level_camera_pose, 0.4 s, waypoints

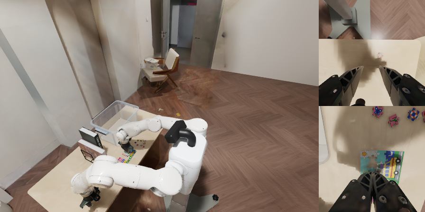R -293 1155 823, -2 100 1, 90 2 -43, 0. L -427 1097 404, 0 100 0, -45 0 -89, 39. Camera 1169, 0 61 79, 100 0 0
R427789456498600501590502457000 L393774351500600500455500411039

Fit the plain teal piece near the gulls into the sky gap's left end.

R426787454499600500590501457000 L393774351500600500455500411040
